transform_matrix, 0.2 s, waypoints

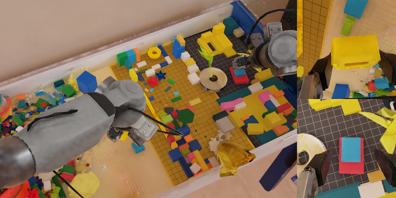R 591 -391 60, 49 -13 -86, -27 -96 0, 64. L 538 57 68, 35 -7 -93, -39 90 -22, 58. Camera 65 198 952, 50 -23 -83, -42 -91 0
right matrix: 0.830 -0.269 0.488 0.591 -0.233 -0.963 -0.134 -0.391 0.506 -0.003 -0.862 0.060; gripper: 0.064
left matrix: -0.852 -0.388 0.352 0.538 -0.438 0.896 -0.074 0.057 -0.287 -0.217 -0.933 0.068; gripper: 0.058

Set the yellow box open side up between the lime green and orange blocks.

right matrix: 0.830 -0.269 0.488 0.591 -0.233 -0.963 -0.135 -0.391 0.507 -0.002 -0.862 0.059; gripper: 0.063
left matrix: -0.808 -0.213 0.549 0.550 -0.259 0.966 -0.006 0.045 -0.529 -0.147 -0.836 0.066; gripper: 0.017
